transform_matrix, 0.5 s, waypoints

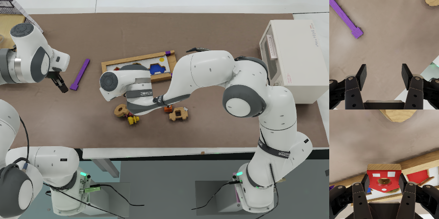R 398 140 76, 44 -11 -89, 25 97 0, 56. L 330 411 207, 0 0 -100, -82 -58 0, 61. Camera -241 -13 1200, 42 0 -91, -1 -100 0
right matrix: -0.861 0.249 0.443 0.398 0.221 0.969 -0.114 0.140 -0.458 -0.001 -0.889 0.076; gripper: 0.056
left matrix: 0.579 -0.815 0.002 0.330 -0.815 -0.579 0.000 0.411 0.001 -0.002 -1.000 0.207; gripper: 0.061

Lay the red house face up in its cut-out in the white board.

right matrix: -0.878 -0.087 0.470 0.462 -0.075 0.996 0.043 0.196 -0.472 0.003 -0.881 0.074; gripper: 0.016
left matrix: 0.579 -0.815 0.001 0.330 -0.815 -0.579 -0.001 0.411 0.001 0.000 -1.000 0.207; gripper: 0.060
